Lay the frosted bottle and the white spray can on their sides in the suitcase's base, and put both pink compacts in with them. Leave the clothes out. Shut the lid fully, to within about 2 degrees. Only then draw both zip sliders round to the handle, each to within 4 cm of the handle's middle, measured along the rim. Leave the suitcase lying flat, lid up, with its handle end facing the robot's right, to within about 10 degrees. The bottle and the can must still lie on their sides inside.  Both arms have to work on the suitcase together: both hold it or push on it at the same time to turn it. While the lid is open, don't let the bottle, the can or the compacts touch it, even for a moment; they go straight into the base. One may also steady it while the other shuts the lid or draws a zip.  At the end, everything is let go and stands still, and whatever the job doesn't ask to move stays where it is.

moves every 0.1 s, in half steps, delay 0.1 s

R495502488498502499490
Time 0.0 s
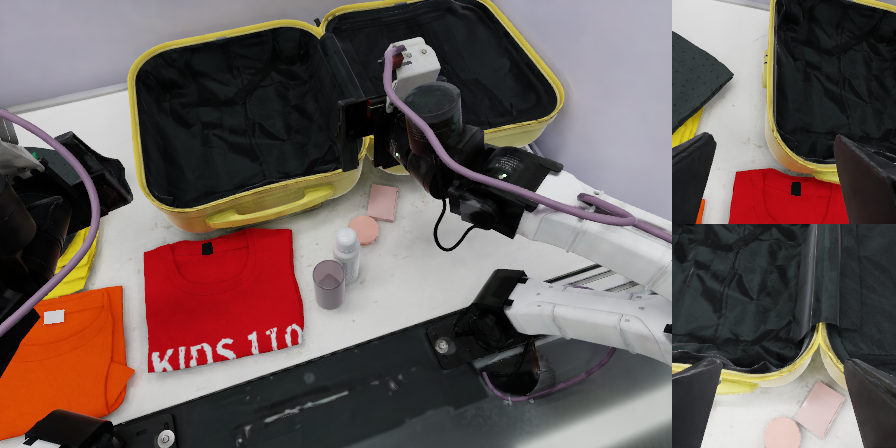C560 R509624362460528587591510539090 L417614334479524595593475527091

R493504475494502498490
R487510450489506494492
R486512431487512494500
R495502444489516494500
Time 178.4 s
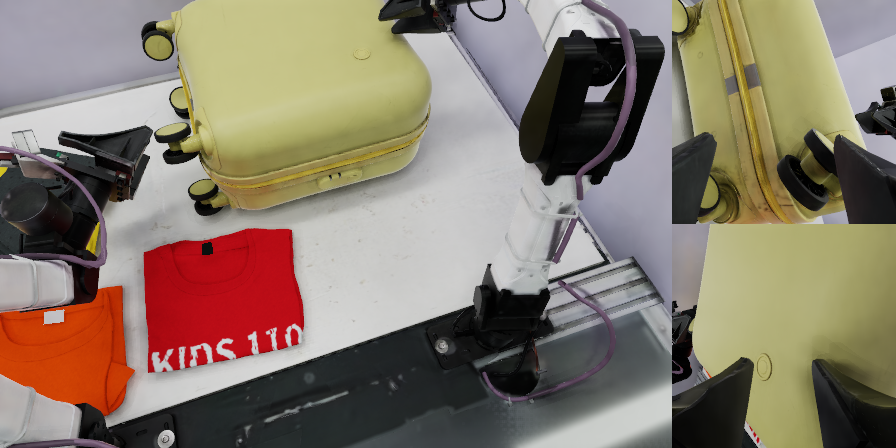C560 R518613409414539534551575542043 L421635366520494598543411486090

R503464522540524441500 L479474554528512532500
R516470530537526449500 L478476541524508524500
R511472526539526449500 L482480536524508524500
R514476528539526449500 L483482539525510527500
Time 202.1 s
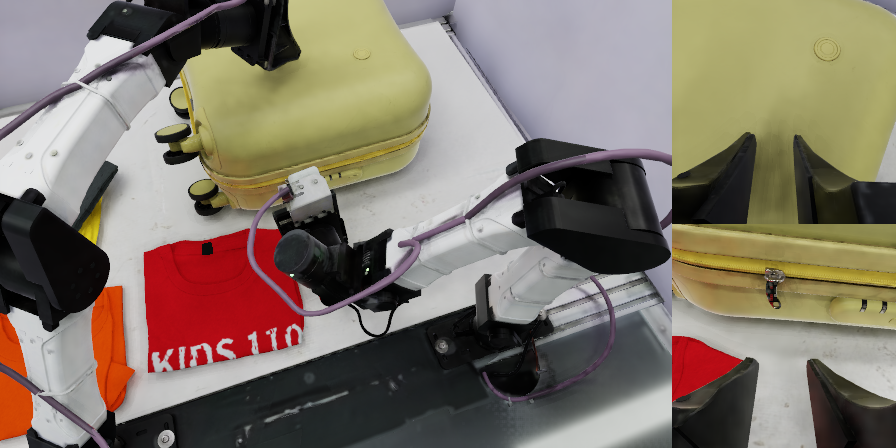C560 R484656345468525592594493534035 L483611391566542562569497428031

R489472501503502511500 L507506513505502504500
R492490498 L507508513508500502500
R497504495 L504508514508500502500
R499510496 L501508515510498501500
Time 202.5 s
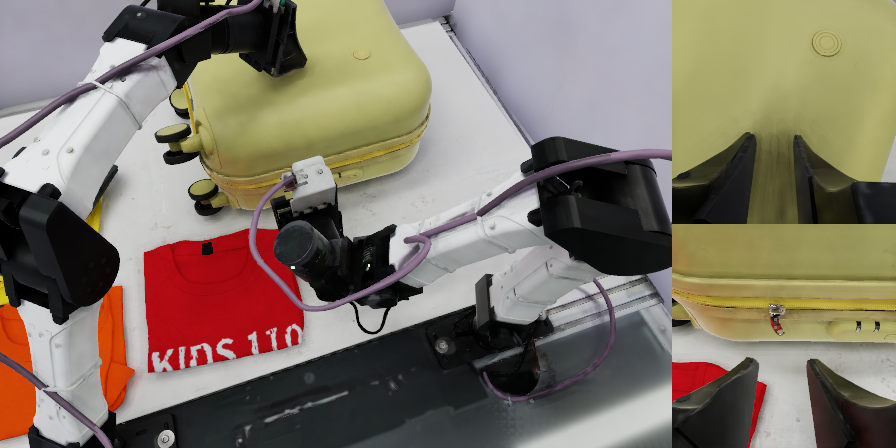C560 R482650346469520593595500532035 L485615391567544560568496427031

R501510496 L500510513510498503500
R503510499 L500516513508498502500
R503510499 L498506512510498503500
R503510499 L496506511510498503500
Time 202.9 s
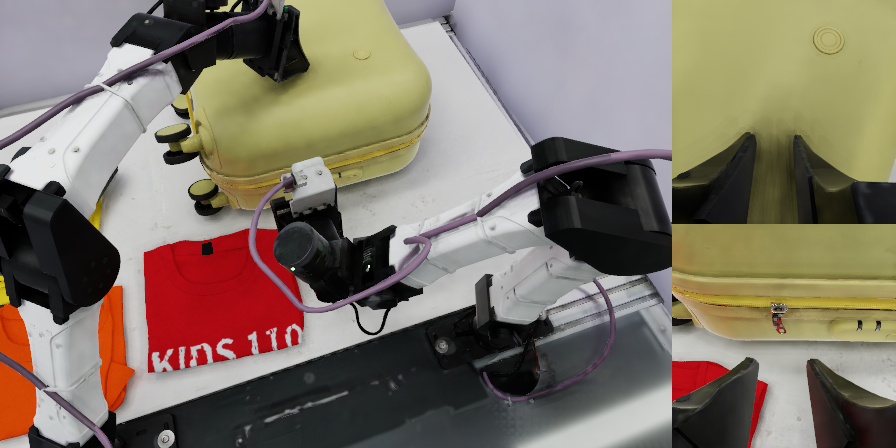C560 R482650346468520593595500532035 L485617392567543560568496427031

R503510499 L495510509508498502500
R501508498 L494514506505498504500
R501508498 L493512502
R501508498 L490512499501496504500
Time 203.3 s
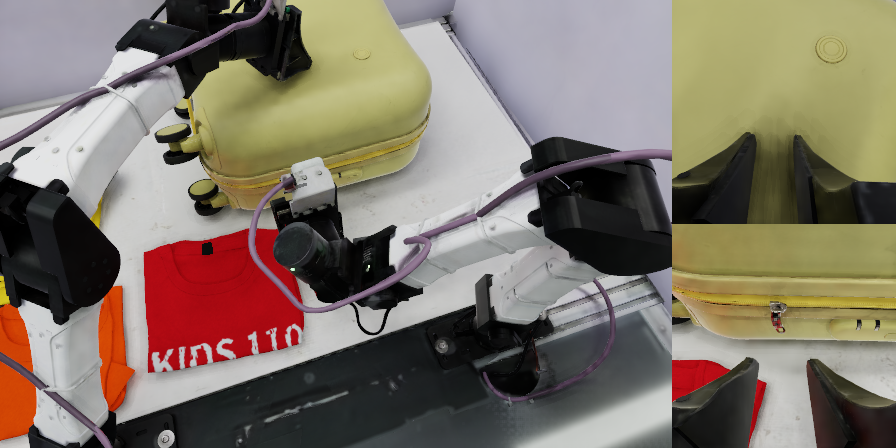C560 R482650346468520593595499532035 L486617394568540561568498426031

R498506499 L488512498500496506500
R498506499 L489512496500496506500
R498506499 L487514494498496506500
R498504499 L487512494498496506500
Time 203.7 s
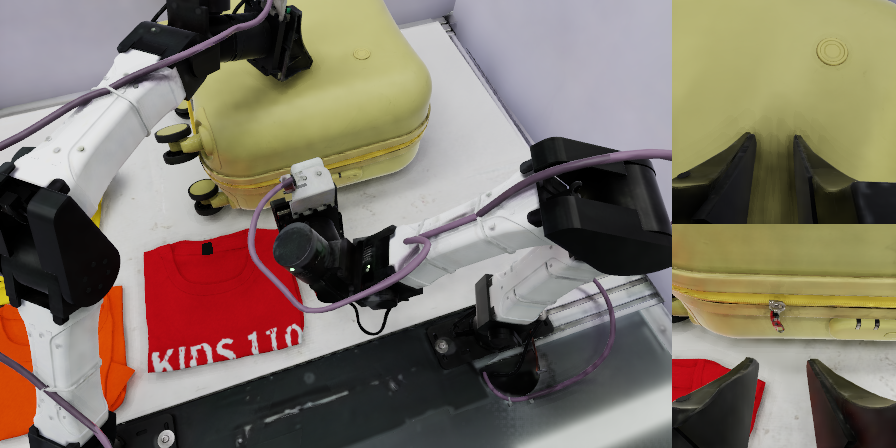C560 R483651346469520593595499532035 L487618394568539562567499426031

L489512494496496505500
L491512495494496505500
L491512495494496505500
L491512495494498505500
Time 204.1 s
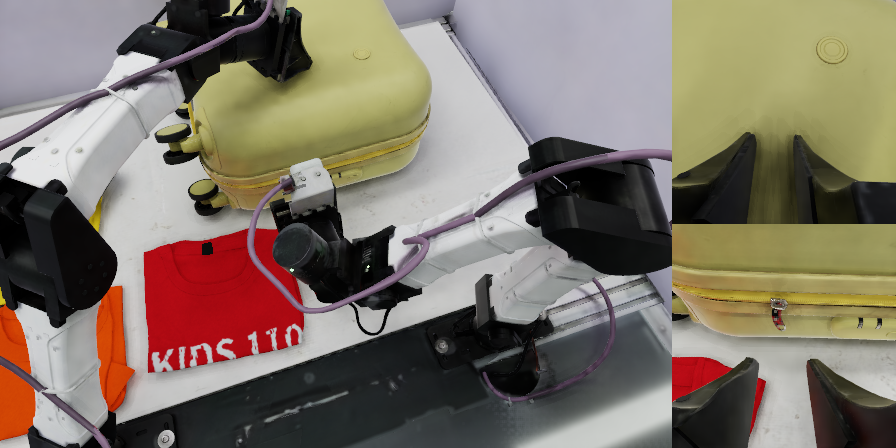C560 R482651346468521592594499533035 L486618394568539562568500426031

L493512496494498505500
L495510496495500503500
L499510497
L498508499
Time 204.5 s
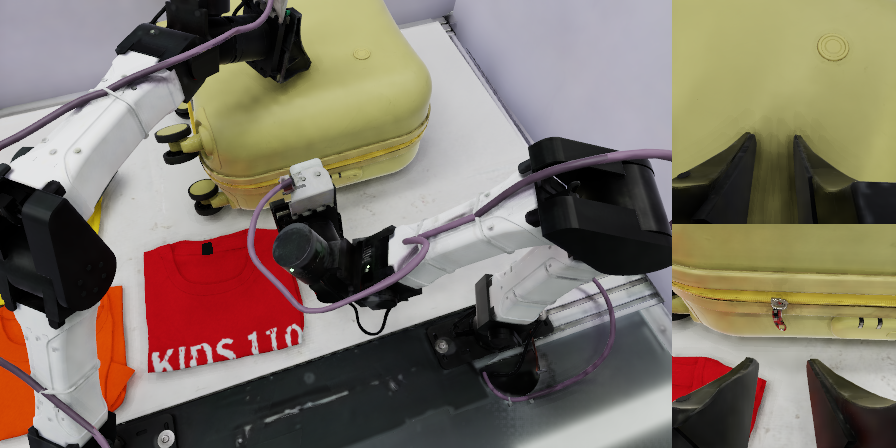C560 R482651346468521592594499533035 L486618393567540563568501427031

L501508498
L501508498
L501508498
L501508498
L501508498
L501508498
L500506500
L500506500
L500506500
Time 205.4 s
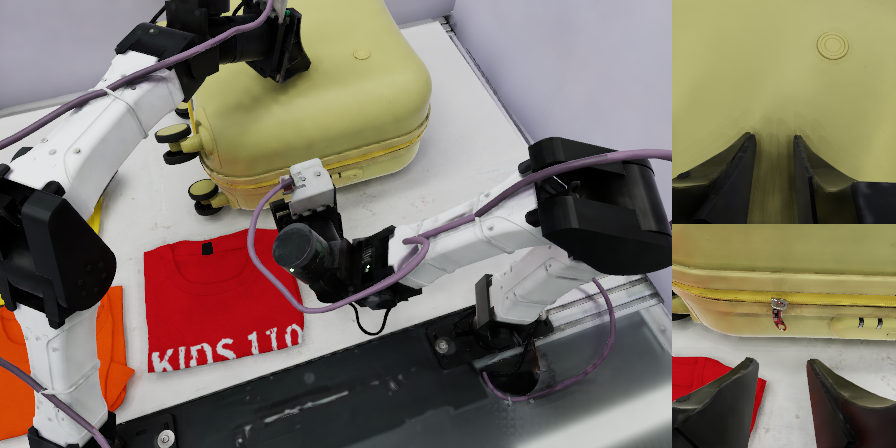C560 R482651346468521592594499533035 L486618393567540562568501427031

L502506501
L501506503
R499500504 L501508503
R498502506 L499508502
R493502515 L498510499
R489502522 L498514499
R486500531 L496516499
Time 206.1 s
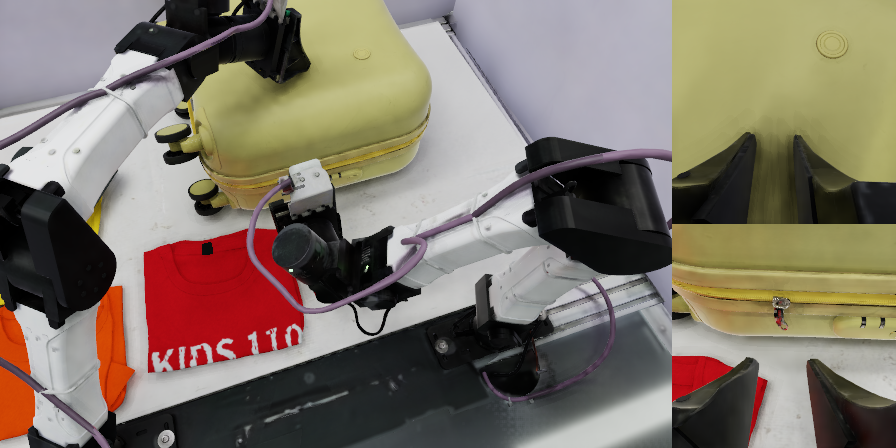C560 R482652346468521592594498533035 L486618393567540562568500427031

R483498533 L494518498
R481492527 L494520498
R481488519 L494520498
R480482517502498507500 L492522498
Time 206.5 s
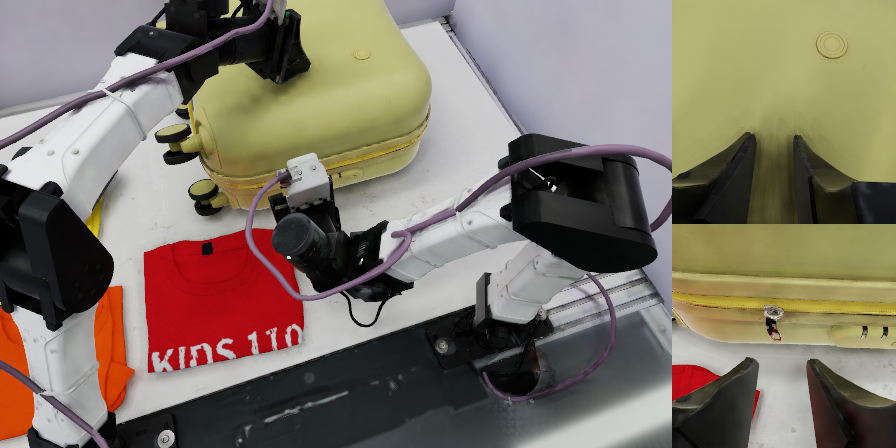C560 R482654350469523592595497532035 L486618393567539563568501427031

R477480518502498507500 L493524496
R478482522502498507500 L491526495
R481484521 L491526495
R482484517 L491526495493500502500
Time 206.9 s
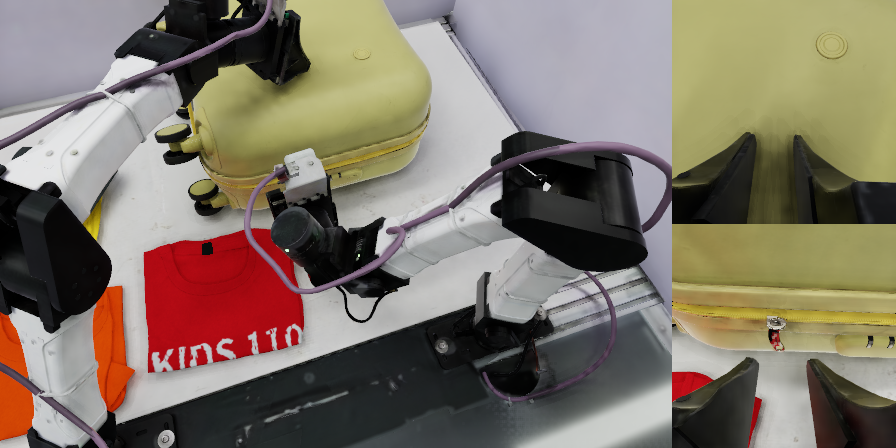C560 R480655352469522592594497533035 L486618393567538563568502427031

R481482515 L490528497493500502500
R482480511 L491528495493500502500
R484480510 L491528495493500502500
R487480508 L491528495493500502500
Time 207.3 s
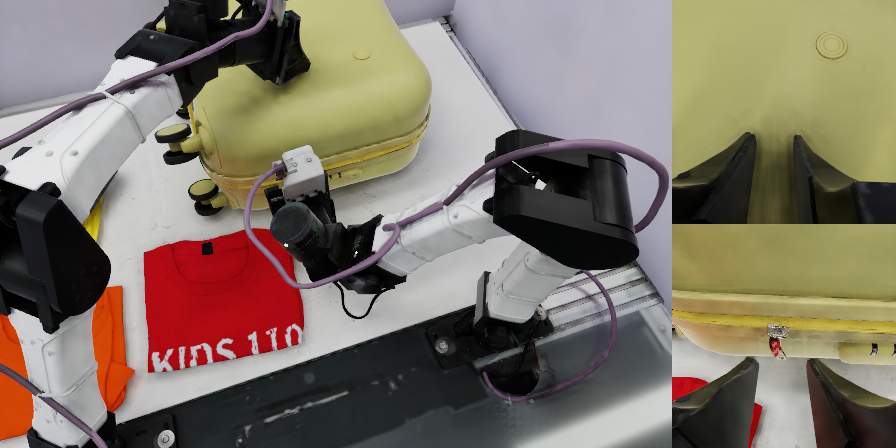C560 R480655353468523592594497533035 L486618393567538563568502427031

R489482509 L491528495493500502500
R489482509 L491528495493500502500
R489482509 L491528495492500504500
R490484505 L491528495491500503500
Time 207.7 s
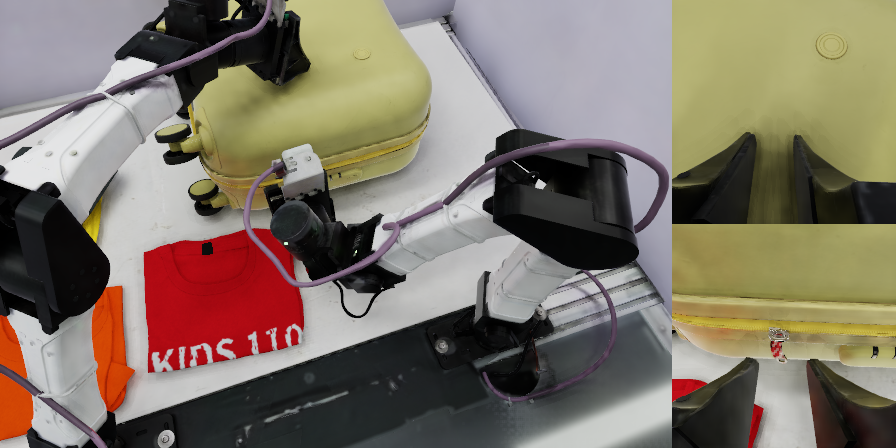C560 R479654354468522592594498533035 L486618393567538564568502427031

R493490502 L491528495491500503500
R497496501 L490528497491500503500
L491528495491500503500
L491528495491500503500
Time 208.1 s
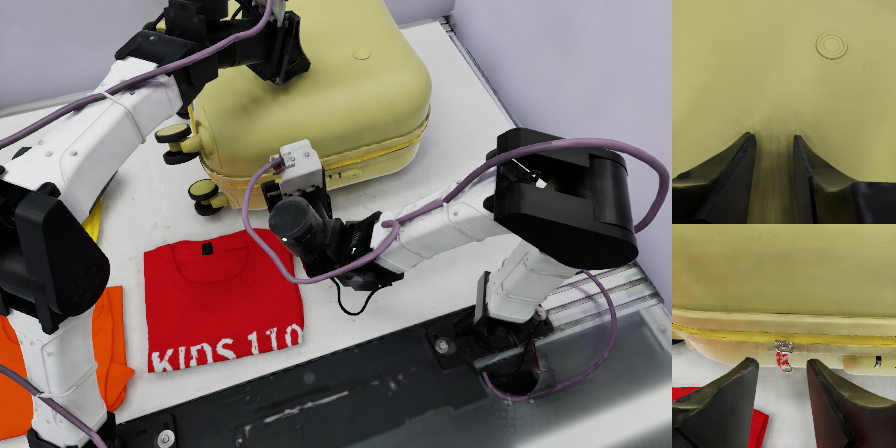C560 R478652354467521592594499534035 L486618393567538564568502427031

L491528495491500503500
L491528495491500503500
R500500500500500500465 L491528495492500504500
R500500500500500500465 L491528495492500504500
R500500500500500500478 L491528495491500503500
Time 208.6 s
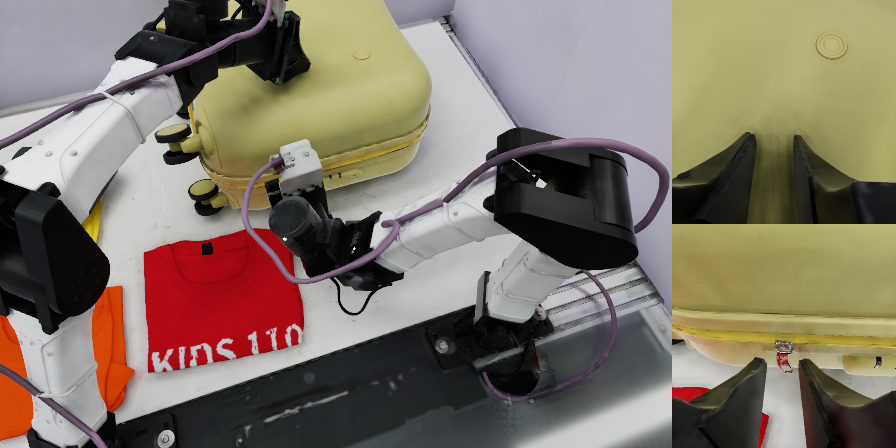C560 R478652354467521592594499534015 L486618393567538564568502427031

R500502500500500500494 L491528495491500503500
R500500500500500500494 L491526495493500502500
R500500500500500500494 L491528495492498504500
L491528495492498504500
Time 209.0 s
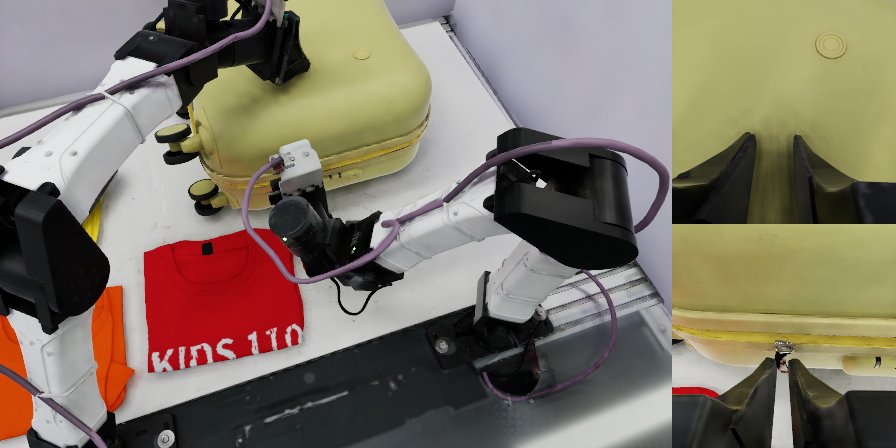C560 R478652354467521592594499534008 L486618393568538563568502426031

L491528495492498504500
L491526495492498504500
L491526495492498504500
L490526497492498504500
L490526497492498504500
L491528495492498504500
L491528495492498504500
L490526497492498504500
L490526497492498504500
L491526495491498503500
L491526495491498503500
L490526497492498504500
R503500499494500498494 L490526497492498504500
R504502499490500497494 L490526497492498504500
R511502499482498492494 L491526495492498504500
R518502502471498491494 L491526495492498504500
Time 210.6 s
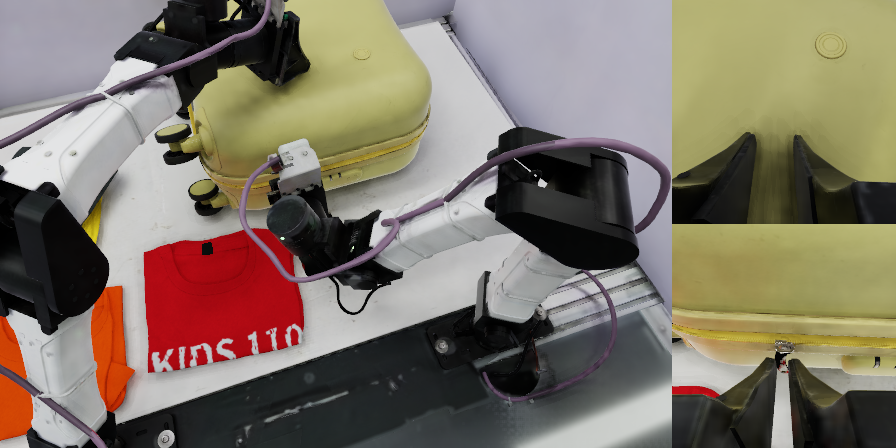C560 R478652354468522592594498534008 L486618393568537563568502426031

R529504503458496487494 L490528497492498504500
R537506503450496484494 L490526497492498504500
R551508506447498481494 L490528497492498504500
R565510508448502479494 L490528497492498504500
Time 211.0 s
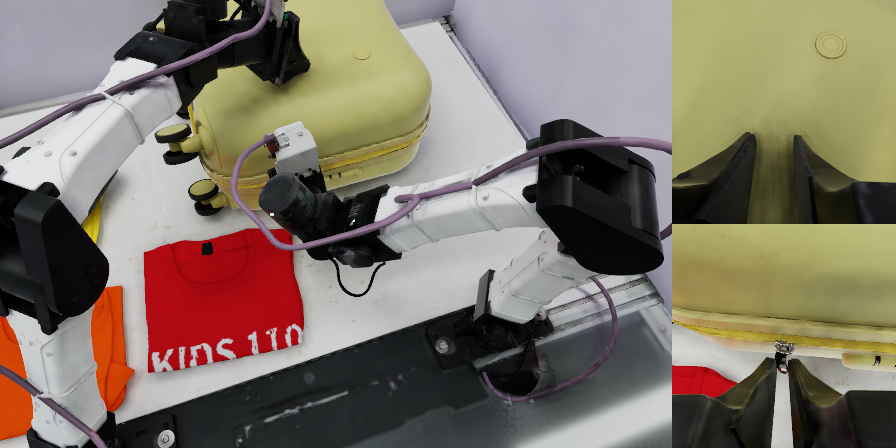C560 R478652354464541584592499539008 L486618393568537563568502426031

R584510514454506479494 L490526497492498504500
R600512521461510477494 L490526497492498504500
R616512526474512477494 L490526497492498504500
R624512531482514477494 L490526497492498504500
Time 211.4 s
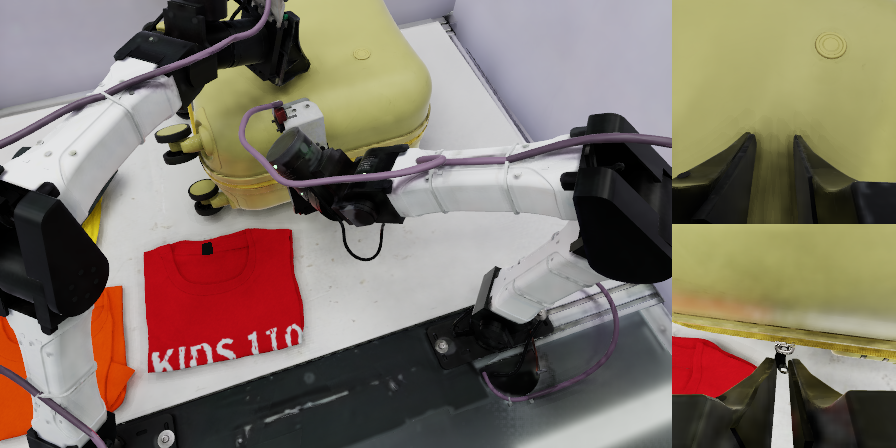C560 R483652355462561570590507543008 L486618393568537563568502426031

R631512535493512477494 L491526495492498504500
R635512538500512479494 L490526497492498504500
R638512542507512479494 L490526497492498504500
R635512543509512480494 L490526497492498504500
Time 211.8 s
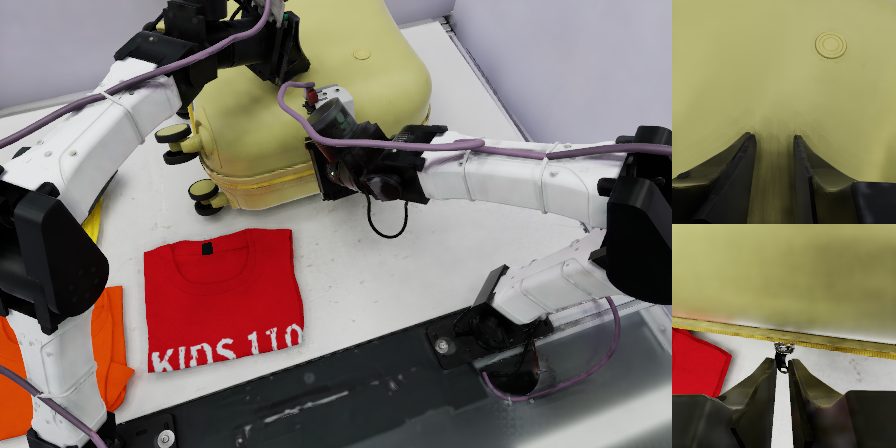C560 R494652358462567564590510542008 L486618393568537563568502426031

R633512542510508480494 L490528497491498503500
R631512544514504481494 L490528497491498503500
R627512544521496486494 L490526497492498504500
R620512544526490489494 L490526497492498504500
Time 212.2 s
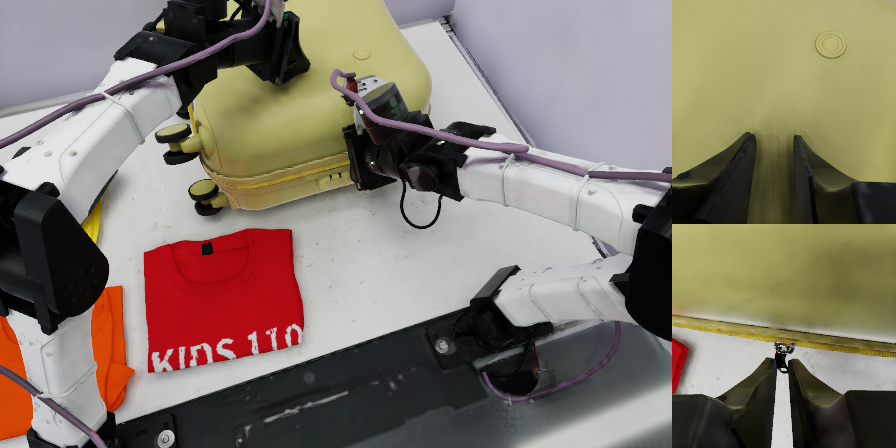C560 R508652362461566564589510544007 L486618393568537563568502426031

R612512544533482494494 L490526497492498504500
R604512543537476497494 L491526495492498504500
R595510545539470502494 L490526497492498504500
R586510546539466504494 L490526497492498504500
